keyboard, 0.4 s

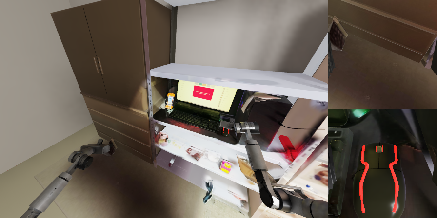R 494 533 664, 39 55 74, 88 0 -47, 72. L -435 659 589, 1 61 80, 100 1 -3, 72. Base. Camera 630, 0 50 86, 100 0 0

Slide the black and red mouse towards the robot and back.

R> a2 r11 i1
